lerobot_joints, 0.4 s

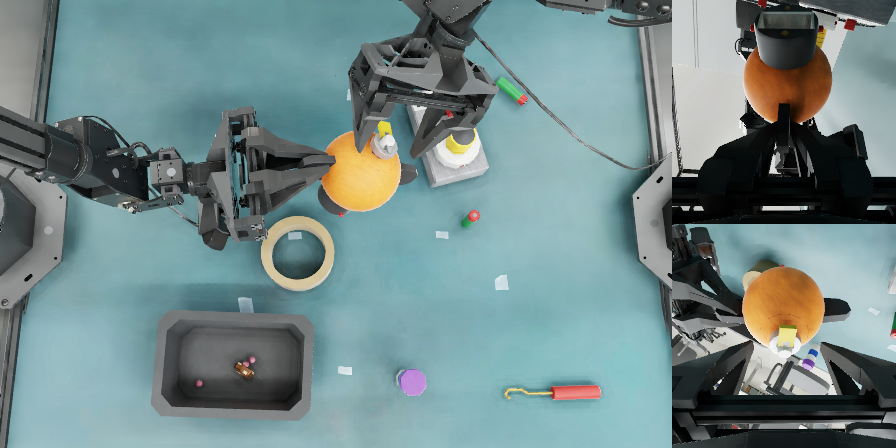R joints -25 10 10 39 61 37, 71 -37 171, -48 38 -79, 7 -89 -46, 66. L joints 8 13 59 0 -73 168, 49 48 146, 11 -99 -1, 97 11 -22, 10. Camera -151 35 781, 20 -2 -98, 0 -100 2
{"right_j1.pos": -24.6, "right_j2.pos": 9.7, "right_j3.pos": 10.4, "right_j4.pos": 39.3, "right_j5.pos": 61.0, "right_j6.pos": 36.9, "right_grip.pos": 99, "left_j1.pos": 7.6, "left_j2.pos": 13.3, "left_j3.pos": 59.3, "left_j4.pos": -0.1, "left_j5.pos": -73.3, "left_j6.pos": 168.4, "left_grip.pos": 15}

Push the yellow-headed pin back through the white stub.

{"right_j1.pos": -24.7, "right_j2.pos": 7.6, "right_j3.pos": 8.5, "right_j4.pos": 35.9, "right_j5.pos": 62.7, "right_j6.pos": 29.1, "right_grip.pos": 99, "left_j1.pos": 6.9, "left_j2.pos": 13.6, "left_j3.pos": 59.2, "left_j4.pos": 0.7, "left_j5.pos": -73.6, "left_j6.pos": 168.3, "left_grip.pos": 0}
